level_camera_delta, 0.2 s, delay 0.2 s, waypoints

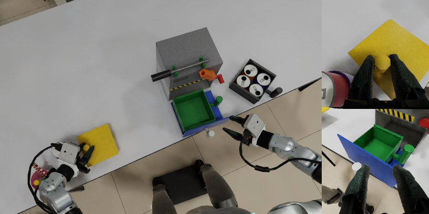R 221 746 170, -73 48 49, 57 1 82, 34. L -247 792 100, 28 63 72, 93 0 -36, 20. Camera 869, 0 96 29, 100 0 0

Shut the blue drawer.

R488539490508507510499 L500500500500501500480
